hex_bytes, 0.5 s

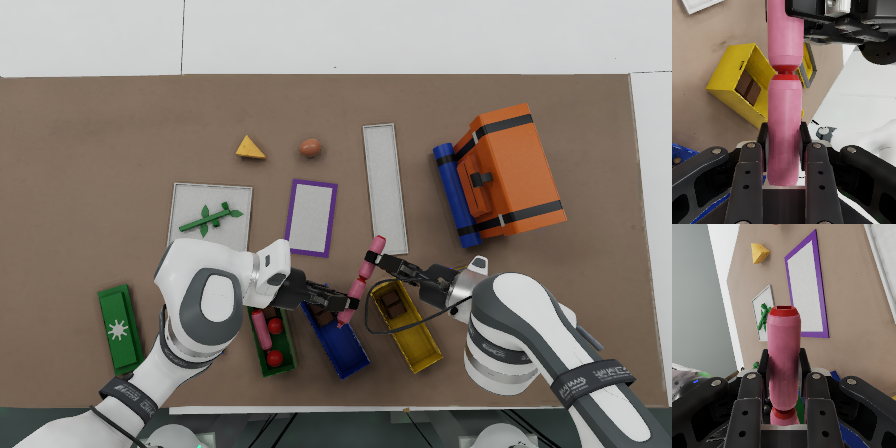R 69 731 22, -80 48 37, 43 88 -20, 26. L 19 730 -62, 83 50 -23, 46 -86 -21, 26. Camera 870, -1 99 12, 100 1 0

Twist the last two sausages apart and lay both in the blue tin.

8108067F553A80C7FFFFF7427F57E4AAF802855FFF
